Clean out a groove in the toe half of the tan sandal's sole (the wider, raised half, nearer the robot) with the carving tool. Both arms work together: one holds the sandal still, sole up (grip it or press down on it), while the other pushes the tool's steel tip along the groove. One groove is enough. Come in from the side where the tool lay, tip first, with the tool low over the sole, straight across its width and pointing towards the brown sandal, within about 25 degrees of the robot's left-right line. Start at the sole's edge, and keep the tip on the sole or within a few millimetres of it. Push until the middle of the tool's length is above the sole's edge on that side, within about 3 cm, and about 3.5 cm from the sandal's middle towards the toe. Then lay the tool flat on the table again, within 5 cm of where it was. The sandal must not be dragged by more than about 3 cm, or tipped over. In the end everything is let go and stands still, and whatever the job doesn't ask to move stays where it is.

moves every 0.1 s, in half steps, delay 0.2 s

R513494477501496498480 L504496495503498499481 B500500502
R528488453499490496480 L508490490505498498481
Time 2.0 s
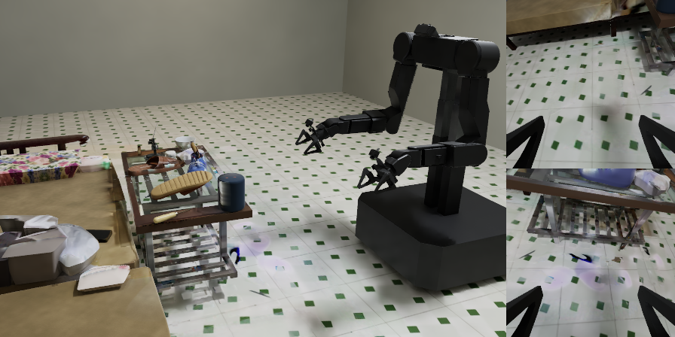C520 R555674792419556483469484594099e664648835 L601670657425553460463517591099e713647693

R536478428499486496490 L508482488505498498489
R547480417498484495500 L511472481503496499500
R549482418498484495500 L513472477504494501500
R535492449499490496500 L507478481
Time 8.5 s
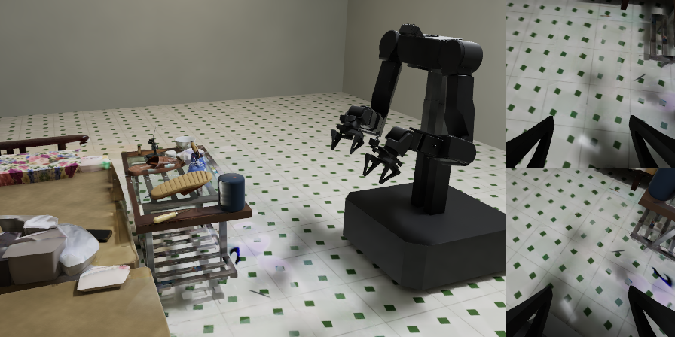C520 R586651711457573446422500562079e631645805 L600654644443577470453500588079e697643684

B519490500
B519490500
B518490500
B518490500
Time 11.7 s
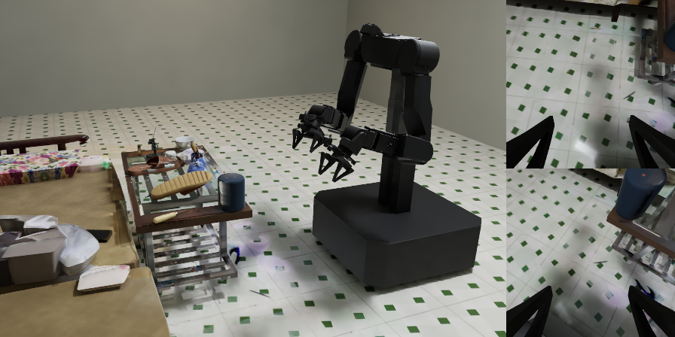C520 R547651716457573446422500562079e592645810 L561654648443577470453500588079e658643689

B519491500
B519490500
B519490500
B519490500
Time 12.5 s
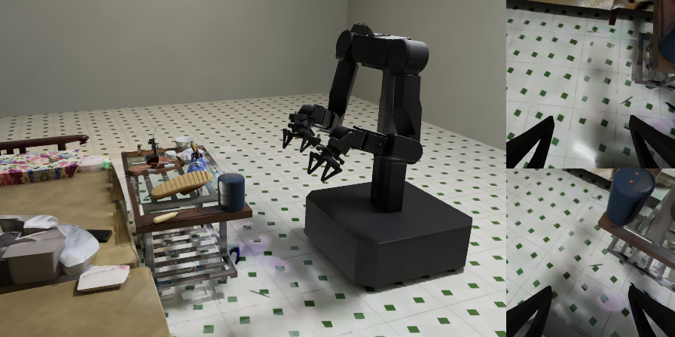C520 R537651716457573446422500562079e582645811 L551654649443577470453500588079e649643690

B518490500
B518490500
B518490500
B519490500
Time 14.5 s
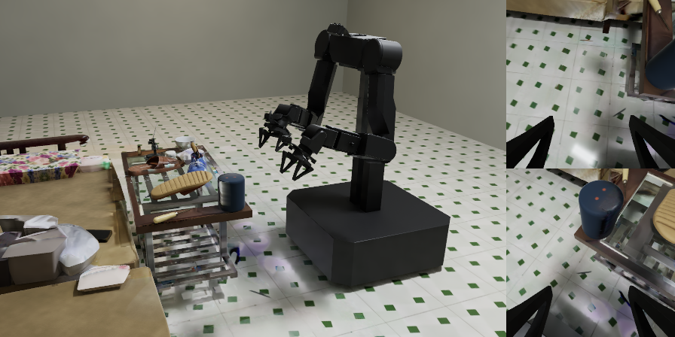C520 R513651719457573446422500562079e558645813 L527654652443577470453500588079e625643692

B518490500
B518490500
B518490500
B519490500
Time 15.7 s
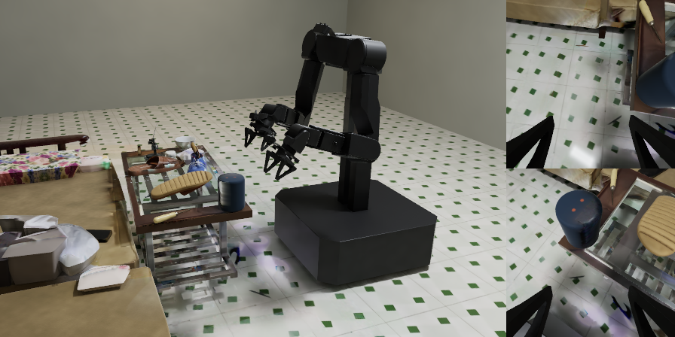C520 R499651721457573446422500562079e544645815 L512654653443577470453500588079e610643694

B518490500
B518490500
B519490500
B519490500
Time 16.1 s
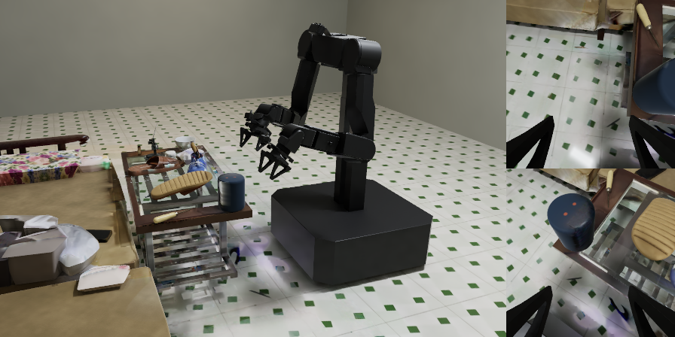C520 R494651721457573446422500562079e539645816 L508654654443577470453500588079e605643695

B519490500
B519490500
B518490500
B518490500
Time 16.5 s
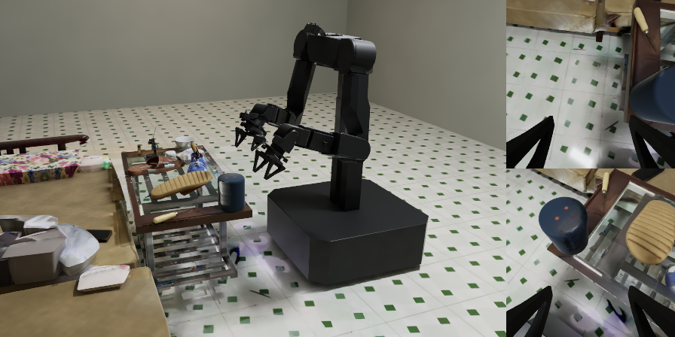C520 R489651722457573446422500562079e534645816 L503654654443577470453500588079e600643695

B518490500
B518490500
B518490500
B518490500
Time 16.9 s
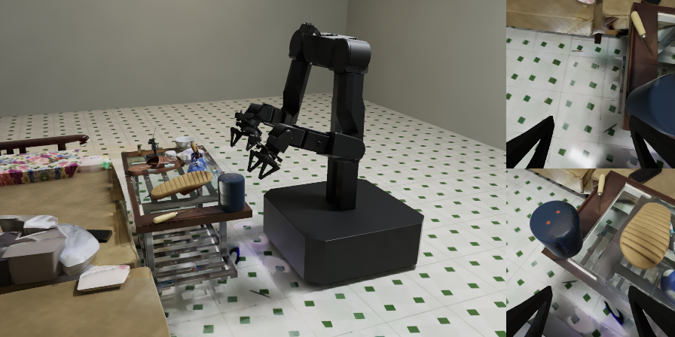C520 R484651723457573446422500562079e529645817 L498654655443577470453500588079e596643696

B518490500
B519490500
B519490500
B519490500
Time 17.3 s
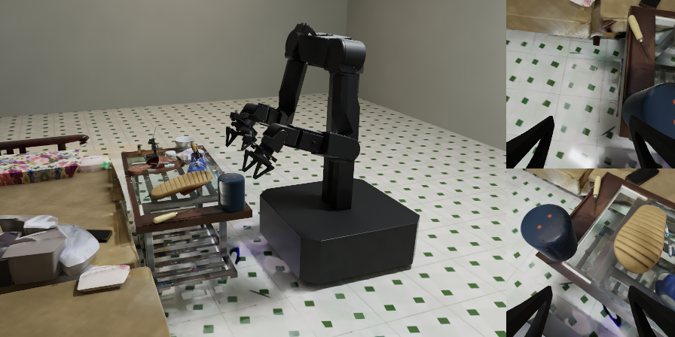C520 R479651723457573446422500562079e524645817 L493654656443577470453500588079e591643696

B519490500
B518490500
B518490500
B518490500
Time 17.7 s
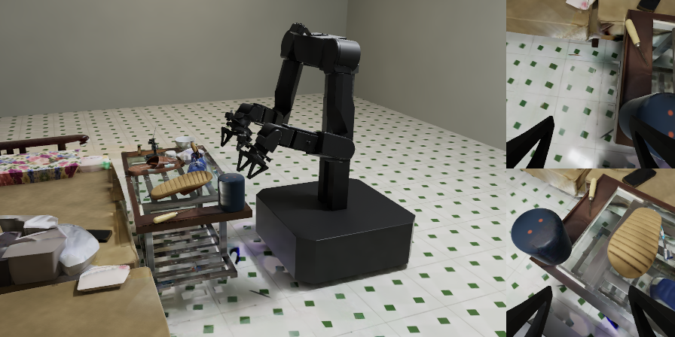C520 R474651724457573446422500562079e519645818 L488654656443577470453500588079e586643697

B518490500
B518490500
B518490500
B518490500
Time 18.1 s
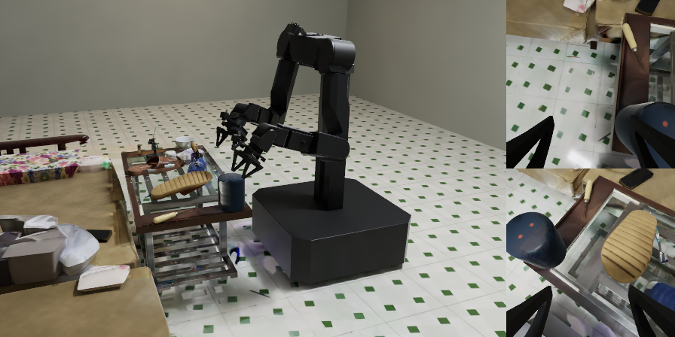C520 R470651724457573446422500562079e515645818 L483654657443577470453500588079e581643697

B518490500
B519490500
B519490500
B519490500
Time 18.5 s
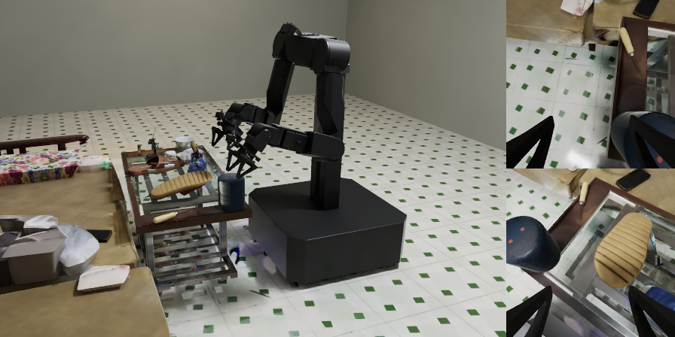C520 R465651725457573446422500562079e510645819 L479654657443577470453500588079e576643698

B519490500
B518490500
B518490500
B518490500
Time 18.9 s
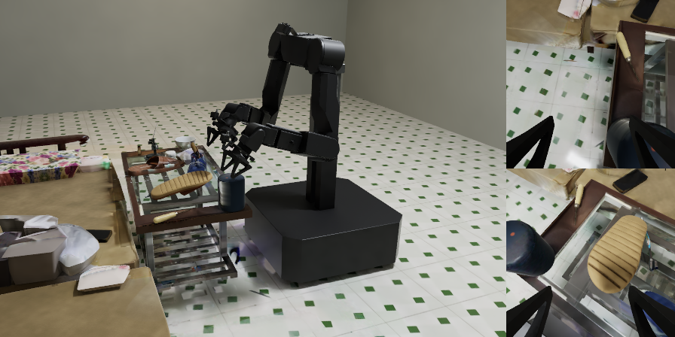C520 R460651725457573446422500562079e505645819 L474654658443577470453500588079e571643698

B518490500
B518490500
B518490500
B518491500
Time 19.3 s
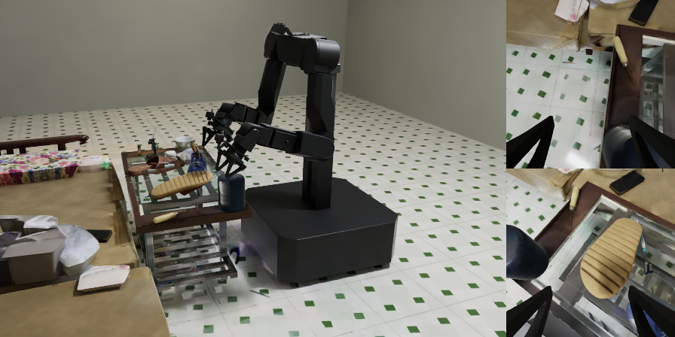C520 R455651726457573446422500562079e500645820 L469654658443577470453500588079e567643699

B519491500
B519490500
B519490500
B519490500
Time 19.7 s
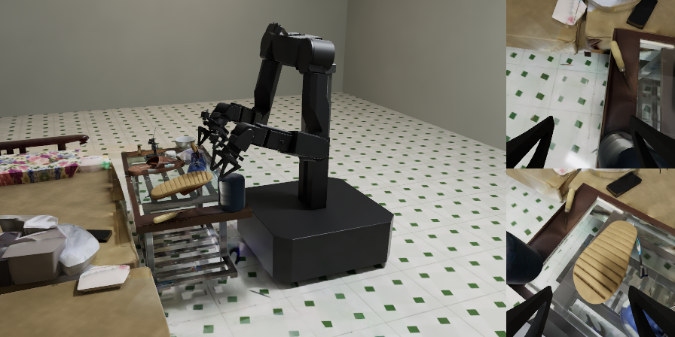C520 R450651726457573446422500562079e495645820 L464654659443577470453500588079e562643699

B518490500
B518490500
B518490500
B518490500
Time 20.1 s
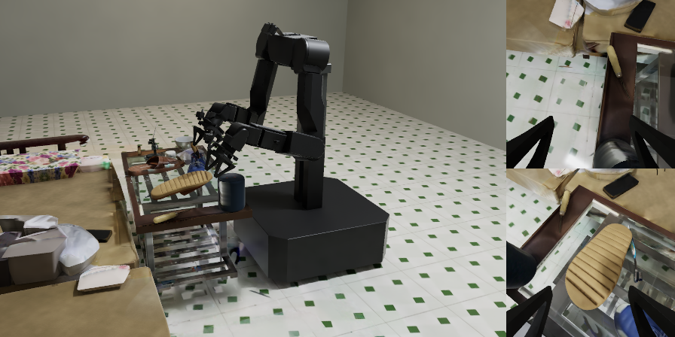C520 R445651727457573446422500562079e490645821 L459654659443577470453500588079e557643700

B518490500
B518490500
B518490500
B519490500
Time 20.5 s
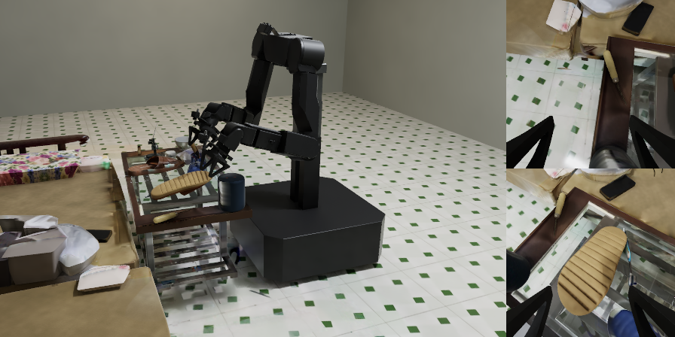C520 R441651727457573446422500562079e486645821 L454654660443577470453500588079e552643701

B519490500
B519490500
B519490500
B518490500
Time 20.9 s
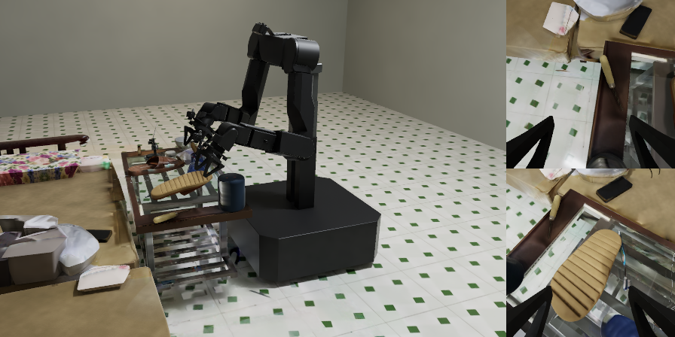C520 R436651728457573446422500562079e481645822 L450654660443577470453500588079e547643701

B518490500
B514492500
B509494500
B505497500
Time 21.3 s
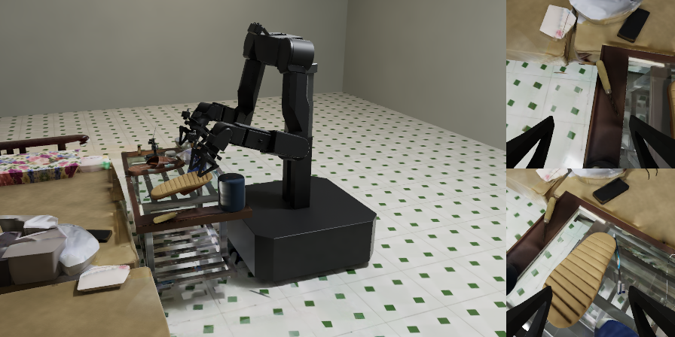C520 R431651728457573446422500562079e476645822 L445654661443577470453500588079e543643702

hold
hold
hold
R491506490503498497460 L484512496505496493476
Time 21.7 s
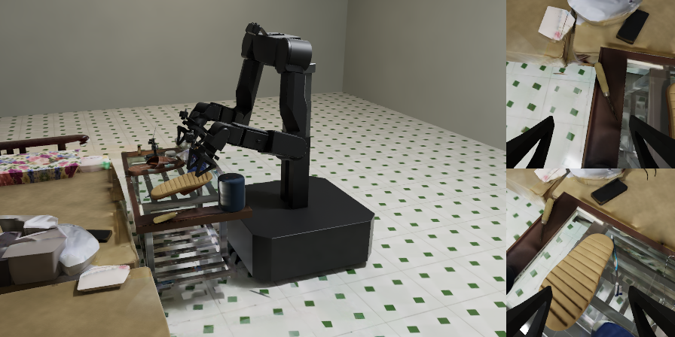C520 R430651729457573446422500562079e474645823 L444654661443577470453500588079e540643701

R482514481504496495460 L469524493509492486476
R467520467506494496460 L443532486512490483487
R461522460506492496460e444470473 L432544494516492480500
R472516466506494496471e449472477 L447542500514494484500
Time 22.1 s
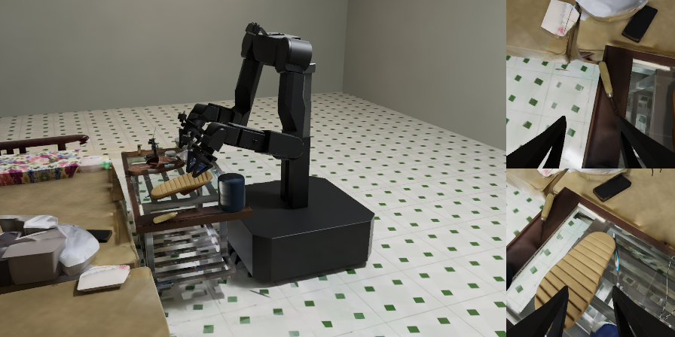C520 R427654726461575447419499559029e471643821 L440656658450581469448500585053e535642700

R470518470509494499487 L450544497515494482500
R474530465508492495500 L449550494517490476500
R478530473508494495500 L452540498513494481500
R479526465506492496500e461470473 L452542504515494482500
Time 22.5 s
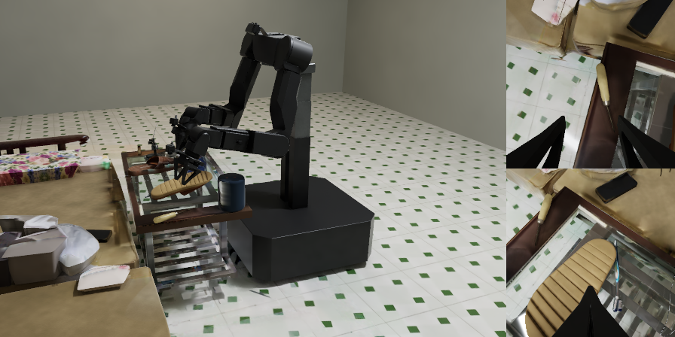C520 R421658721466579449417500556000e462638817 L430664655463589475442499582054e520639698

R478534460506490494500e456464469 L458558498517490476500
R473544469511490498500 L456570499518490475500
R483544477508494495500 L461564503516492478500
R500540477506494494500 L478564507514494479500
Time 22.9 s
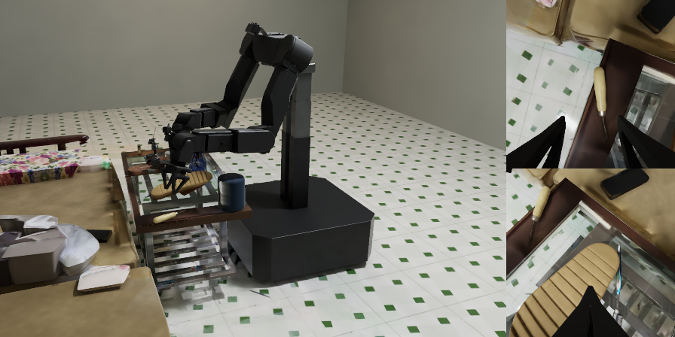C520 R415664716470581450414499551000e456633813 L421671654475595482437498578054e507632695

R503524480503496497500 L491548507510496484500
R501514479503496499500 L493536508509498488500
R503512480e479480486 L489532507508498490500
R503514480501496498500e478478486 L489528507508498490500
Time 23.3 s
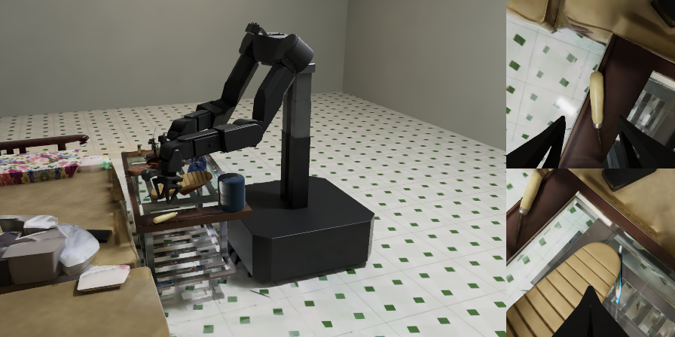C520 R414671714473584453413500549000e453630810 L419680653484598487434499575054e497626693

R498510489504494501500 L491524507505498491500
R495514496 L492522510505498493500
R500512494503498499500 L494522511505498491500
R501510492 L492518510505500493500
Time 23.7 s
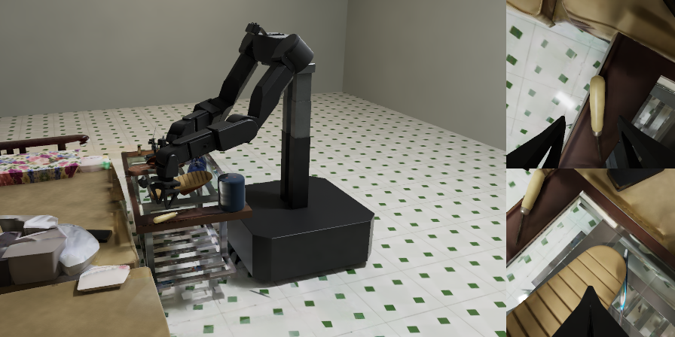C520 R413674712475584453412501548000e451628808 L418684652489599490432500573054e492621691

R500506487502496501500 L490516509505500493500
R504502484e483482488 L495516509505500493500
R506498483e485484488 L498510510504500495500
R502494490 L499506508
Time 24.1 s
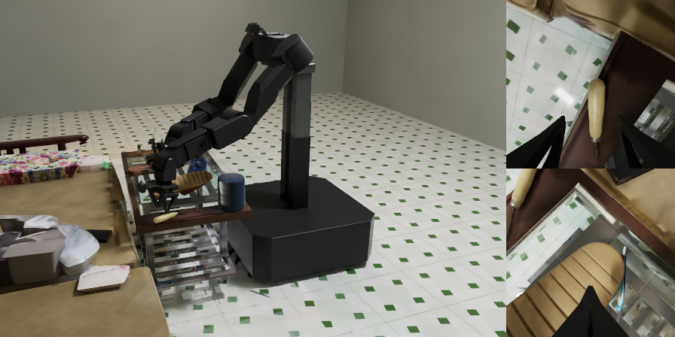C520 R413676712477585453412502547000e450627808 L417687653492599493430500572054e489617690

R499498496 L500504506
R501498496 L499504508
R502498494 L500504506
R499498496 L500504506
R499498496 L498504506
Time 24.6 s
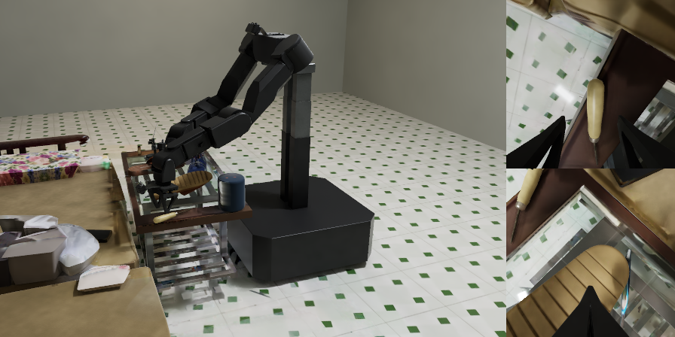C520 R414676711477585454411501546000e449626807 L417687653493599493430500572054e487615690

R501496496 L498502506
R504498495 L501504504
R504498495
R504498495
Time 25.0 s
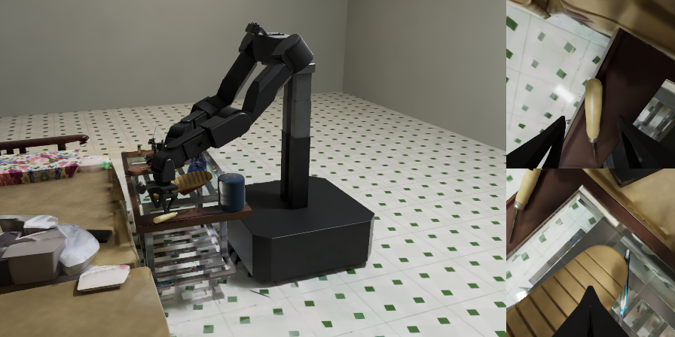C520 R413676711476585454411500546000e448626807 L416687654493599493431500572054e487615690

R503498497
hold
hold
hold
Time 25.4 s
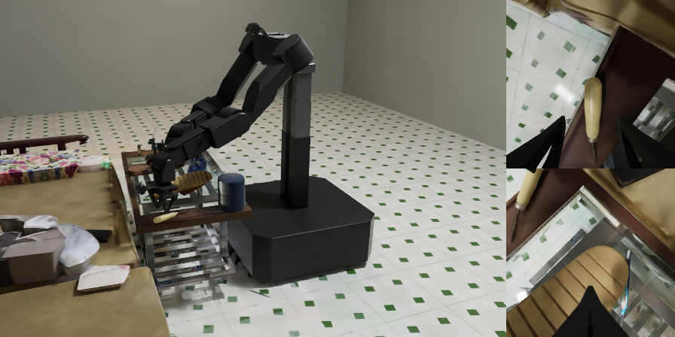C520 R413676711476585454411500546000e449625806 L417688654493600494431500572054e486614690

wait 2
R501520498 L498516499
R501534498 L499530502
R501536503 L505528508
R500534506 L508524507503500497500
R499522504 L507518505
R501524503 L509518503e501510498
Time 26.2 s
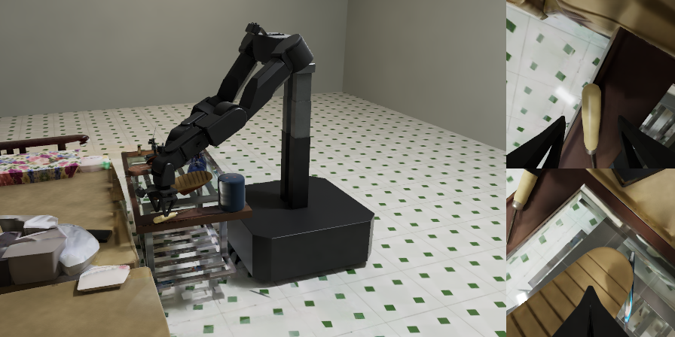C520 R413680710476585453411500546000e449626805 L415693654491599491431500573054e483610689

R500522500e489508500 L506522500e508530501
R500526500501498498500e487510500 L502522494
R492526505 L507528498
R488526510 L508530501500500500496
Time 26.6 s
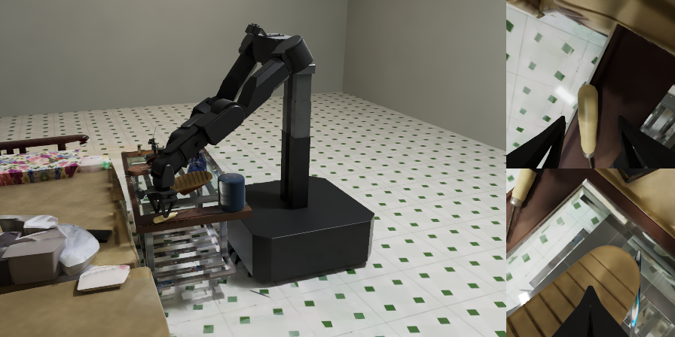C520 R415682709478585452411502545000e449626805 L415693654492599492432500573054e481609688

R493528514 L513524505e499506497
R497522509 L503510499
R496520511 L497502497502498501489
R498514510 L496498494502498501489
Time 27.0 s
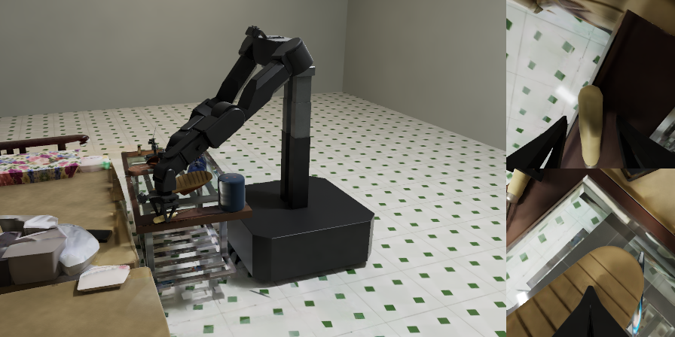C520 R414685709477585452411501545000e448627804 L417698655493599492432501573051e481611688

R499514508 L496498494501498503495
R498512510 L501500496
R498512512 L501500496
R498514512
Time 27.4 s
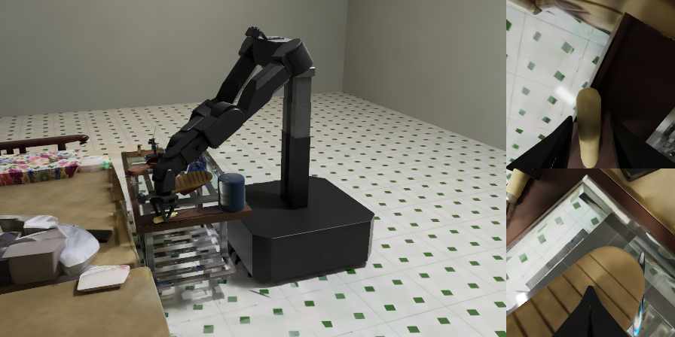C520 R414685709477584452411501545000e448628804 L416698655493599492432501573039e481611688

R498512512 L501500498500500500461
R498510510 L500500500500500500461
R497508508 L502502501500500500475
R497508508 L500500500500500500480
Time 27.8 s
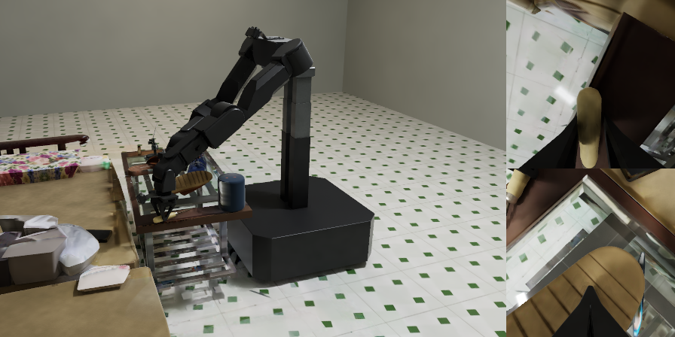C520 R414685709477585452411501545000e448628804 L416698655493599493432500573020e481611688

R497508508 L502500501501500498480
R497508508 L502502501501500498480
R497508508
R495508507
R497506508
R497506508
R495506507e492496504
R497506508e492496504
R499510508
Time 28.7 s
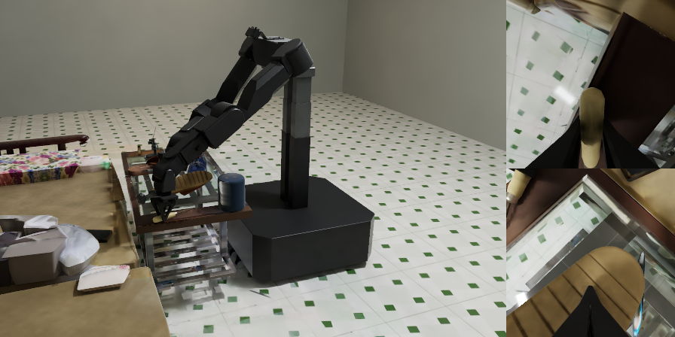C520 R414685709477585452411502546000e448628804 L416698655493599493432500573020e481611688

R497508508
R497506508
R495506507
R495506507
R495506507
R497506508
R498506506
R499506504
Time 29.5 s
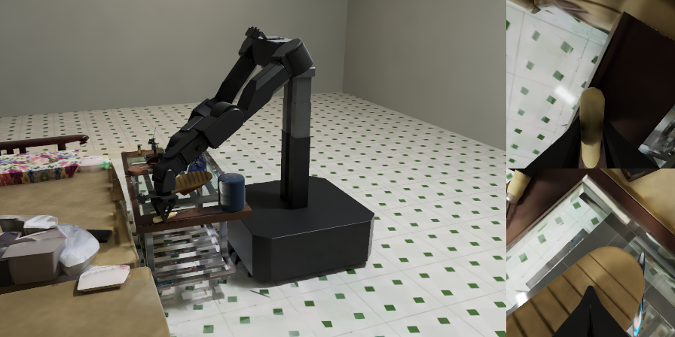C520 R414685709477584452411501545000e447627804 L416698655493599493432500573020e481611688

R499506504
R499508504
R499506504 L488488493499500504490
R499506504 L479478488497500508490
R499506504 L490468492498498506490
R499506504 L503472499
R499506504 L518472504495494507490
